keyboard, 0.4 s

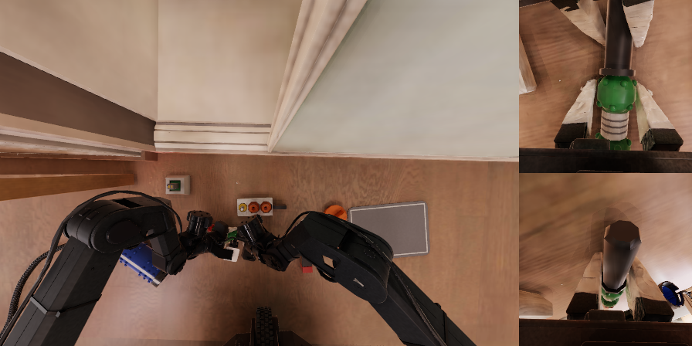R -54 587 -270, -39 90 -22, -26 -33 -91, 25. L -106 587 -254, 53 83 -15, -29 1 -96, 37. Camera 605, 0 100 -3, 100 0 0

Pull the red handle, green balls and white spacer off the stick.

R> d33 s11 x25 L> d2 r1 x37
